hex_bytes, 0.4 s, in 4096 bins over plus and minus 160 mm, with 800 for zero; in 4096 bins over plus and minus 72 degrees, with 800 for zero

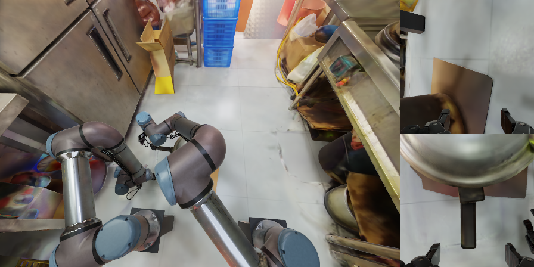R -321 904 422, -2 100 0, -15 -1 -99, 87. L -338 1116 223, 79 61 -1, -61 79 0, 70. Camera 1217, -3 88 48, 100 3 0

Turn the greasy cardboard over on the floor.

8067FF7F2800800800004800800800800800800341
